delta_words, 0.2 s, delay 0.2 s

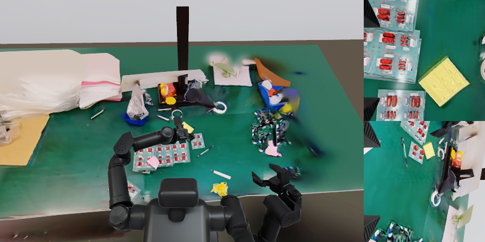R 420 1083 367, -31 58 75, 92 0 39, 108. L -13 1248 612, -2 99 16, 98 -1 21, 108. Camera 1357, -1 85 53, 100 1 0

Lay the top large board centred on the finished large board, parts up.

L right 2 down 3 near 4 tipnear 1 tipleft 1
